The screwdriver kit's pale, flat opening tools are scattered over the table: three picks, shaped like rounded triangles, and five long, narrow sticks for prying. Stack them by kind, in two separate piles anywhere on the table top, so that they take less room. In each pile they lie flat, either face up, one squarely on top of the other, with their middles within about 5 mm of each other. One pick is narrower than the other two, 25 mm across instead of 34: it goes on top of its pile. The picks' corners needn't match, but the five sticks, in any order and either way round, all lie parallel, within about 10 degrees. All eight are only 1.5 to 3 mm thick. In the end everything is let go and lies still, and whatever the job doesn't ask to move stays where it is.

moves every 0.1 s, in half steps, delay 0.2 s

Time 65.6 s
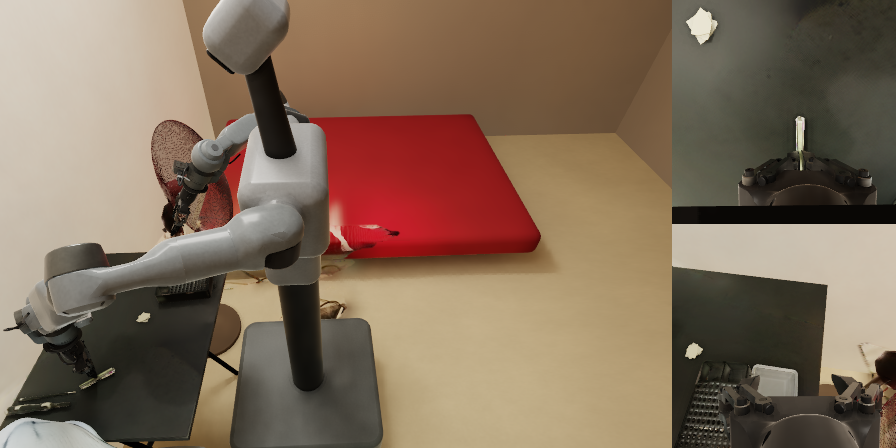C544 R362740496446583486478502597089e447680584 L332774383502600497560496420005e391638360

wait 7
L503500500
hold
L504500501
hold
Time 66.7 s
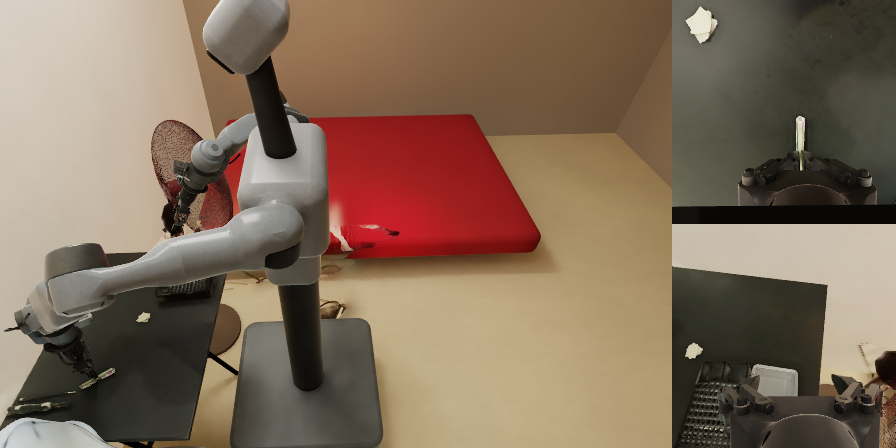C544 R362740496446583486478502597089e447680584 L332774384502600497560497420005e391639360

L500500500
L500502500
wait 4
L501502498
hold
hold
hold
L498502496
L498502496
hold
hold
hold
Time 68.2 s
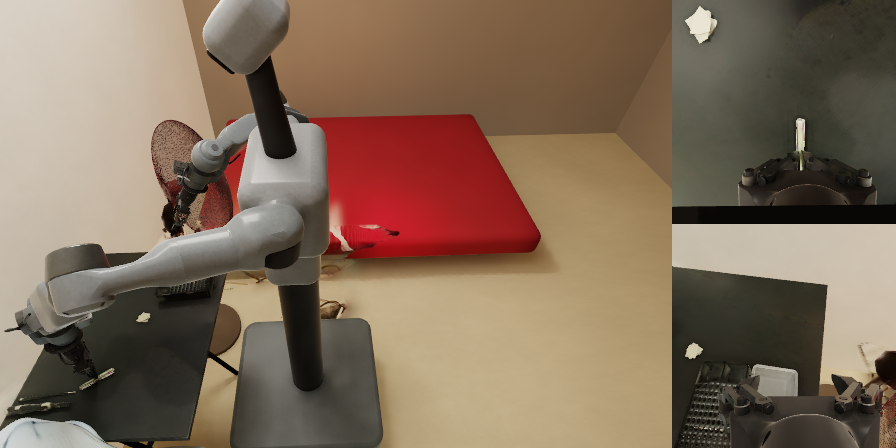C544 R362740496446583486478502597089e447680584 L332774383502600497560497420005e391639360

hold
L501500498
L501498498
hold
L501496498
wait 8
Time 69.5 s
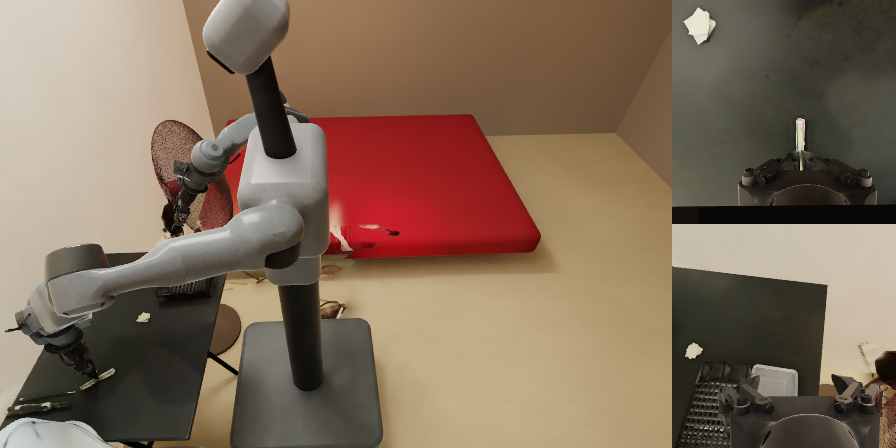C544 R362740496446583486478502597089e447680584 L333774383502600497560497420005e391639359

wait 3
L497500500500498500514
L497500500500498500511
L497500500499500502508
hold
hold
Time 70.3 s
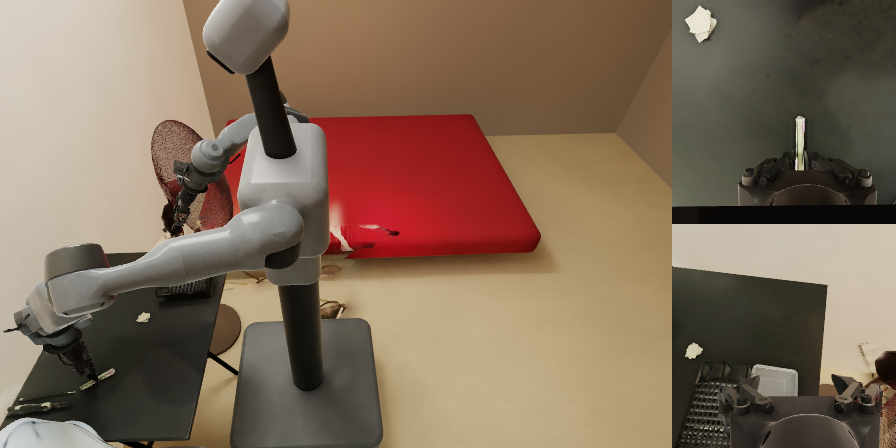C544 R362740496446583486478502597089e447680584 L332774383502600497561496421015e391638359

hold
hold
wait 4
L489458491500500500540
L476414482500500500540
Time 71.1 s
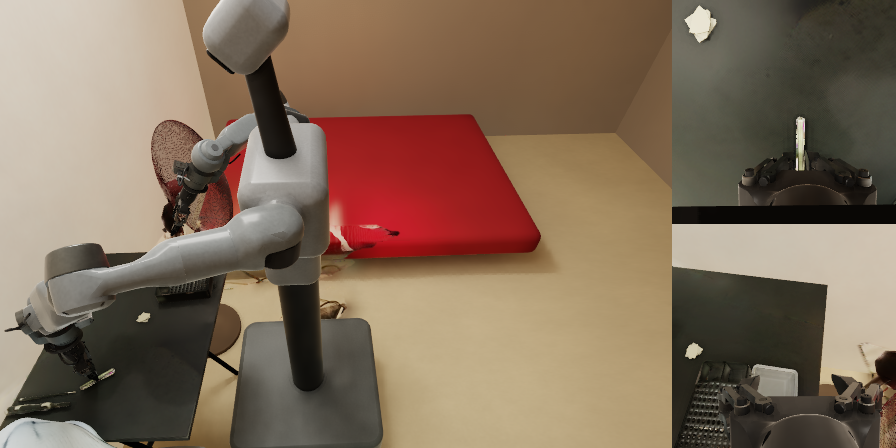C544 R362740496446583486478502597089e447680584 L332774383502600497561496421015e392637359

L464390475502500501540
L467392477502500501540e526462470
L480436483502498501533e518484476
L490478497502498501520
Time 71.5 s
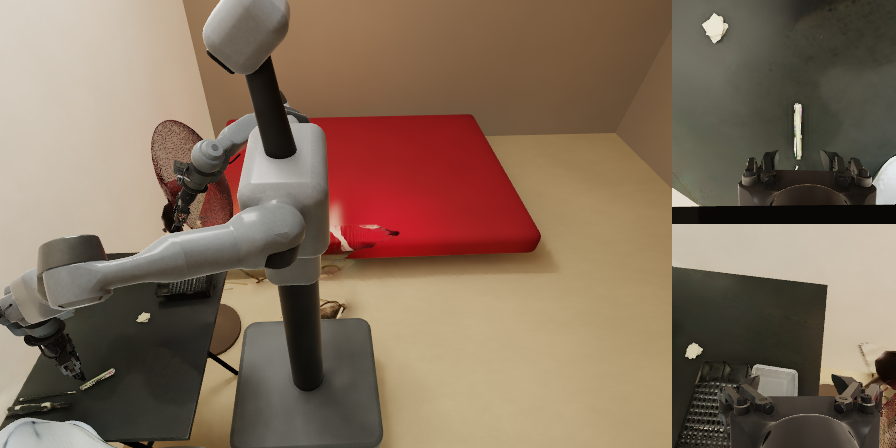C544 R362740496446583486478502597089e447680584 L328756379503600496560496420068e394631357

L503504500500500500507
L503504500
L504504498
L504502498
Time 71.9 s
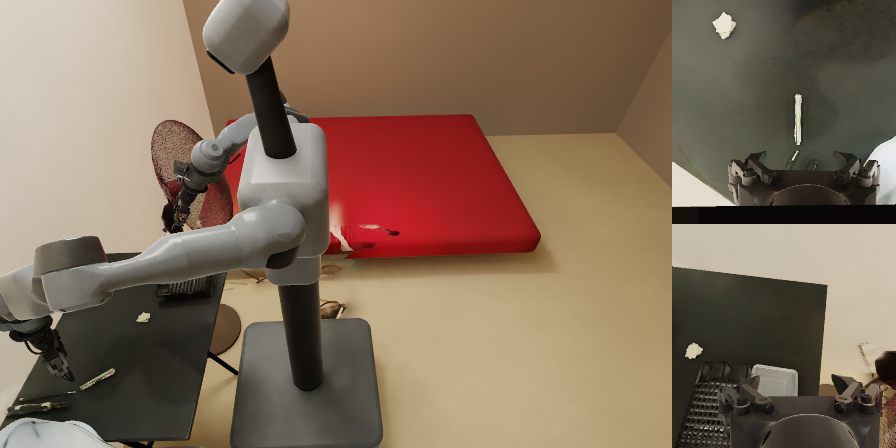C544 R362740496446583486478502597089e447680584 L326753379501600497561497420087e396629355

L503502497
L503502497
hold
hold
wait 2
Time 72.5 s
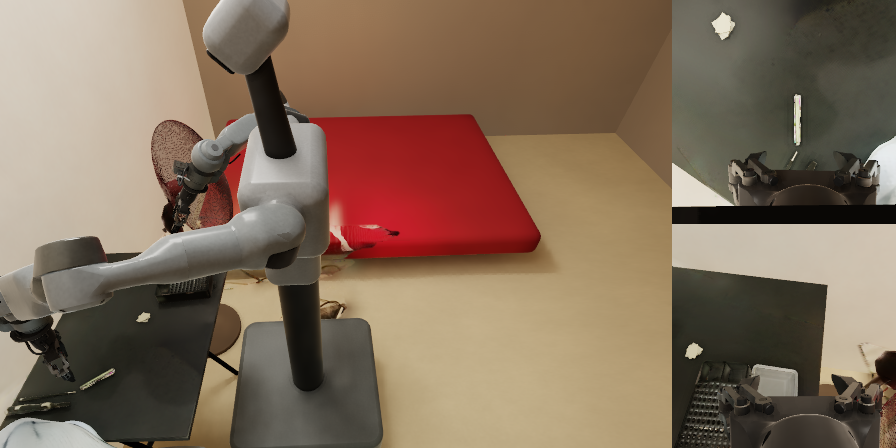C544 R362740496446583486478502597089e447680584 L326753379501600497561497421087e396629355

hold
hold
hold
hold
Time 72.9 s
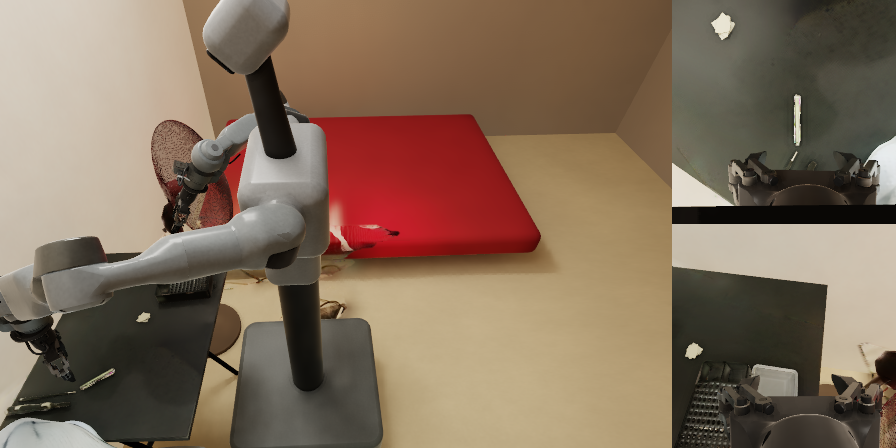C544 R362740496446583486478502597089e447680584 L326753379501600497561497421087e396629355

hold
hold
hold
hold
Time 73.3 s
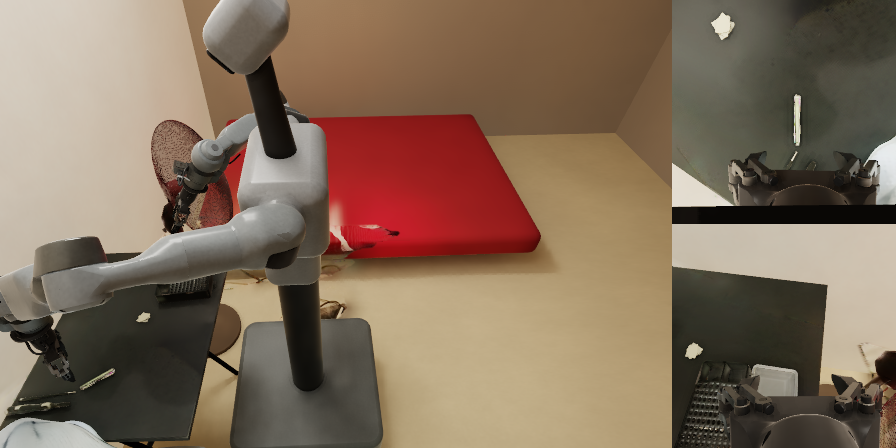C544 R362740496446583486478502597089e447680584 L326753379501600497561497420087e396629355

hold
hold
hold
hold
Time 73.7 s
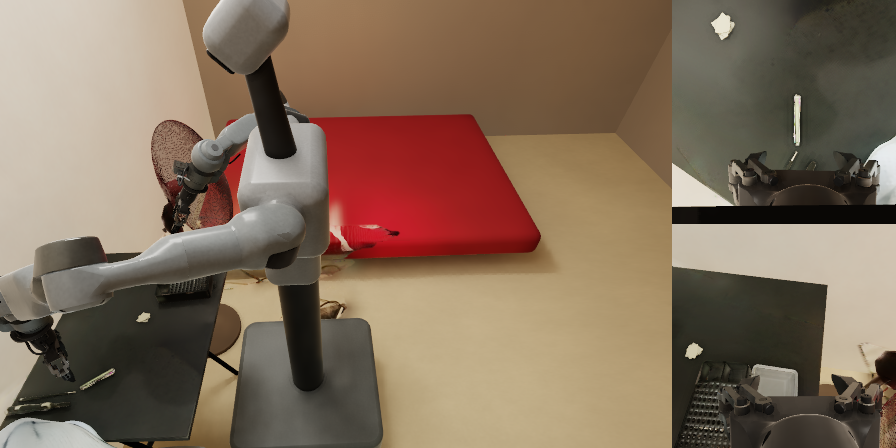C544 R362740496446583486478502597089e447680584 L326753379501600497561497420087e396629355

done
